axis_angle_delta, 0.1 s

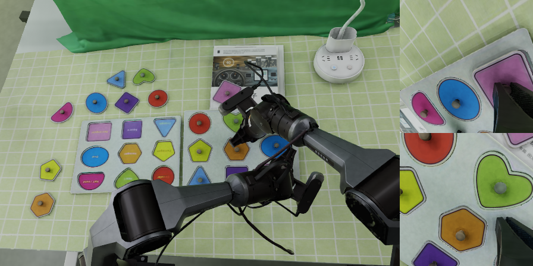R 358 -20 50, 24 18 -96, 62 -79 1, 5. L 249 -89 36, 37 -12 -92, -79 49 -38, 12. Camera 1 -5 837, 41 13 -90, 6 -99 -12

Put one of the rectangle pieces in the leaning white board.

right position: -0.2 -0.2 -0.4; rotation: -0.65 0.73 -0.21 0.9; gripper: 0.4
left position: -0.6 0.5 -0.2; rotation: -0.07 0.40 -0.91 0.2; gripper: 0.8
